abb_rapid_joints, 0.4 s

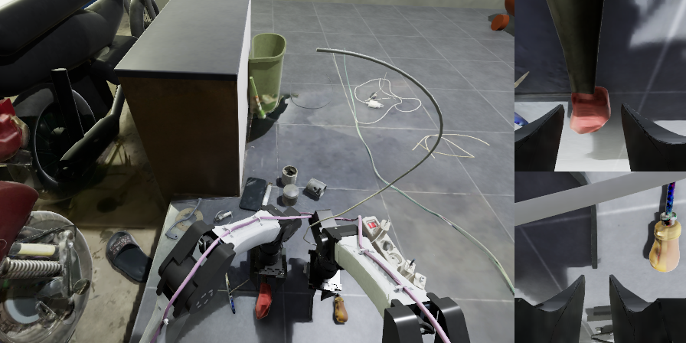R joints 11 86 54 -56 1 21, 211 -178 71, 4 -1 -100, -17 -99 0, 22. L joints -42 127 94 -64 5 -41, 243 -43 25, -15 1 -99, -2 -100 -1, 52. Camera -44 -3 821, 68 0 -74, 3 -100 3
T_ROB_R: MoveAbsJ [11.0,85.8,54.1,-56.2,0.9,21.1], vmax, fine, tool0;
T_ROB_R: g_MoveTo 22.1;
T_ROB_L: MoveAbsJ [-42.5,127.1,94.5,-64.2,5.1,-40.8], vmax, fine, tool0;
T_ROB_L: g_MoveTo 52.3;

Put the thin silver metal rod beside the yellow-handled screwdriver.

T_ROB_R: g_MoveTo 22.8;
T_ROB_L: MoveAbsJ [-39.3,117.9,96.2,-70.8,3.8,-39.5], vmax, fine, tool0;
T_ROB_L: g_MoveTo 52.2;
